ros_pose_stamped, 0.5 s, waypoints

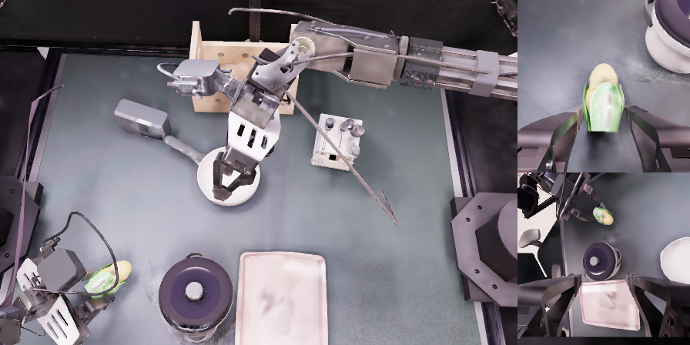R 14 27 246, -39 45 -80, 86 -13 -49, 53. L -93 239 32, 44 -47 -77, -74 -68 0, 44. Camera -248 -18 823, 43 0 -90, 3 -100 2
right_pose: {position: {x: 0.0138, y: 0.0270, z: 0.2460}, orientation: {x: -0.751, y: -0.581, z: 0.016, w: 0.313}}
right_gripper: {position: 0.0531}
left_pose: {position: {x: -0.0925, y: 0.2388, z: 0.0318}, orientation: {x: 0.860, y: -0.379, z: 0.313, w: 0.136}}
left_gripper: {position: 0.0437}

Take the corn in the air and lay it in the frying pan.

right_pose: {position: {x: 0.0140, y: 0.0493, z: 0.2425}, orientation: {x: -0.752, y: -0.580, z: 0.016, w: 0.312}}
right_gripper: {position: 0.0536}
left_pose: {position: {x: -0.0567, y: 0.1657, z: 0.1161}, orientation: {x: 0.716, y: -0.518, z: 0.460, w: 0.091}}
left_gripper: {position: 0.0331}
